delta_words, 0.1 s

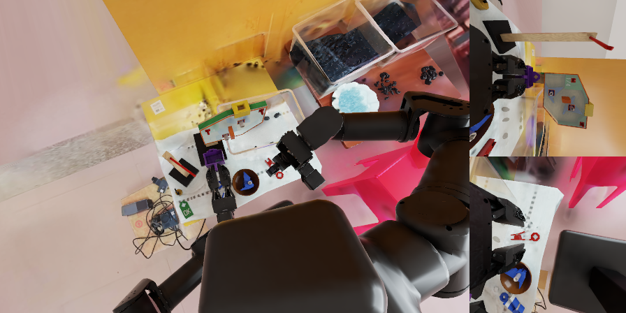R 176 845 194, 0 100 0, -80 0 -61, 47. L -62 800 178, -24 1 97, 97 -6 24, 9. Camera 900, 1 96 27, 100 -1 0

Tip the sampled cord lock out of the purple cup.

R open 1 L left 11 near 30 tipnear 5 cw 3 tipright 7 close 9
